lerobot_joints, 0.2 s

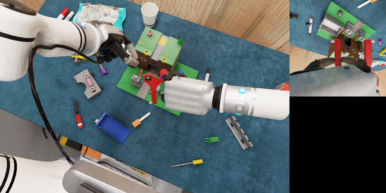R joints 88 -61 -32 -84 -119 81 -23, 333 -60 265, 50 18 -85, -46 89 -8, 13, tips -4 78 123, -2 116 129, -9 86 77, -27 86 72, -46 90 69. L joints -85 -40 -45 -126 -81 62 33, 342 67 322, -4 -82 -57, 73 37 -58, 24, tips -2 72 134, 0 120 141, 10 86 85, 28 87 81, 46 93 78. Camera 132 -46 767, 28 11 -95, 39 -92 0
{"right_j1.pos": 88.0, "right_j2.pos": -60.7, "right_j3.pos": -32.1, "right_j4.pos": -83.9, "right_j5.pos": -119.3, "right_j6.pos": 81.3, "right_j7.pos": -23.5, "right_grip.pos": 13, "right_thumb_x.pos": -3.8, "right_thumb_y.pos": 78.0, "right_thumb_z.pos": 123.2, "right_index_x.pos": -1.8, "right_index_y.pos": 116.5, "right_index_z.pos": 129.2, "right_middle_x.pos": -8.9, "right_middle_y.pos": 86.0, "right_middle_z.pos": 77.0, "right_ring_x.pos": -26.8, "right_ring_y.pos": 85.6, "right_ring_z.pos": 72.1, "right_little_x.pos": -45.8, "right_little_y.pos": 90.4, "right_little_z.pos": 68.8, "left_j1.pos": -84.7, "left_j2.pos": -39.7, "left_j3.pos": -45.1, "left_j4.pos": -125.7, "left_j5.pos": -81.4, "left_j6.pos": 62.2, "left_j7.pos": 32.6, "left_grip.pos": 25, "left_thumb_x.pos": -1.8, "left_thumb_y.pos": 71.7, "left_thumb_z.pos": 133.9, "left_index_x.pos": -0.1, "left_index_y.pos": 120.2, "left_index_z.pos": 140.7, "left_middle_x.pos": 9.7, "left_middle_y.pos": 85.8, "left_middle_z.pos": 85.1, "left_ring_x.pos": 27.7, "left_ring_y.pos": 87.1, "left_ring_z.pos": 80.6, "left_little_x.pos": 46.3, "left_little_y.pos": 93.3, "left_little_z.pos": 77.9}

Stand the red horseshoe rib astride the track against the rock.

{"right_j1.pos": 88.4, "right_j2.pos": -61.2, "right_j3.pos": -31.9, "right_j4.pos": -81.7, "right_j5.pos": -120.6, "right_j6.pos": 82.6, "right_j7.pos": -23.1, "right_grip.pos": 0, "right_thumb_x.pos": -3.8, "right_thumb_y.pos": 77.9, "right_thumb_z.pos": 123.2, "right_index_x.pos": -1.8, "right_index_y.pos": 116.4, "right_index_z.pos": 129.2, "right_middle_x.pos": -8.9, "right_middle_y.pos": 86.0, "right_middle_z.pos": 77.0, "right_ring_x.pos": -26.8, "right_ring_y.pos": 85.6, "right_ring_z.pos": 72.1, "right_little_x.pos": -45.8, "right_little_y.pos": 90.4, "right_little_z.pos": 68.8, "left_j1.pos": -87.2, "left_j2.pos": -41.9, "left_j3.pos": -46.1, "left_j4.pos": -126.7, "left_j5.pos": -82.5, "left_j6.pos": 63.0, "left_j7.pos": 29.6, "left_grip.pos": 22, "left_thumb_x.pos": -1.8, "left_thumb_y.pos": 71.3, "left_thumb_z.pos": 134.0, "left_index_x.pos": -0.1, "left_index_y.pos": 120.3, "left_index_z.pos": 140.8, "left_middle_x.pos": 9.7, "left_middle_y.pos": 85.8, "left_middle_z.pos": 85.1, "left_ring_x.pos": 27.7, "left_ring_y.pos": 87.1, "left_ring_z.pos": 80.6, "left_little_x.pos": 46.3, "left_little_y.pos": 93.3, "left_little_z.pos": 77.9}
